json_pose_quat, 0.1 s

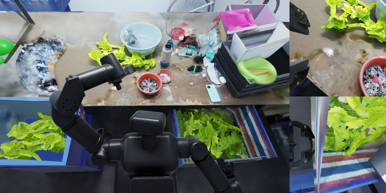R -22 -700 -299, 48 -60 -64, -1 -73 68, 0. L 460 213 217, 45 19 -87, -73 -48 -48, 59. Camera -143 39 1073, 49 -3 -87, -3 -100 2
{"right": {"position": [-0.022, -0.700, -0.299], "rotation": [0.356, 0.901, 0.085, 0.233], "gripper": 0.000}, "left": {"position": [0.460, 0.213, 0.217], "rotation": [0.197, -0.846, 0.469, -0.156], "gripper": 0.059}}

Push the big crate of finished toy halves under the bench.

{"right": {"position": [0.023, -0.696, -0.285], "rotation": [0.355, 0.889, 0.092, 0.274]}, "left": {"rotation": [0.197, -0.846, 0.470, -0.156], "gripper": 0.058}}
